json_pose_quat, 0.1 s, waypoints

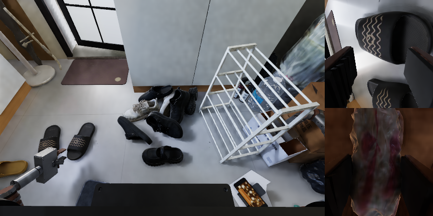R 588 -672 89, 8 0 -100, 94 35 8, 38. L 453 557 127, 75 -14 -65, -63 12 -76, 41. Base. Camera 153 -1 970, 59 0 -81, 0 -100 0
{"right": {"position": [0.588, -0.672, 0.089], "rotation": [0.034, 0.572, 0.819, 0.023], "gripper": 0.038}, "left": {"position": [0.453, 0.557, 0.127], "rotation": [0.269, -0.580, 0.697, -0.325], "gripper": 0.041}, "base": [0.000, 0.000, 0.000]}

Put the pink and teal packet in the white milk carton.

{"right": {"position": [0.588, -0.669, 0.086], "gripper": 0.000}, "left": {"position": [0.453, 0.557, 0.128], "rotation": [0.268, -0.582, 0.695, -0.326], "gripper": 0.040}}
